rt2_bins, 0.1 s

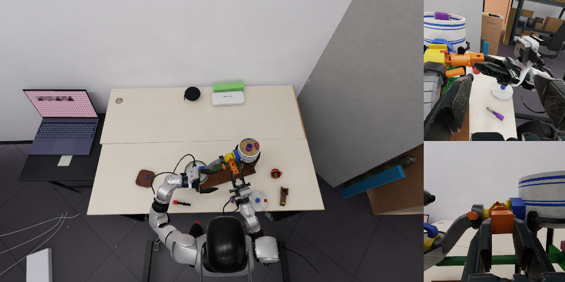R 303 -60 209, 89 26 36, 28 -96 0, 22. L 259 32 246, 5 -99 -10, -99 -7 16, 69. Camera 20 39 1116, 44 0 -90, -2 -100 -1

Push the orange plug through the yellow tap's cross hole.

0 129 128 128 128 128 128 225 128 128 128 128 128 128 37
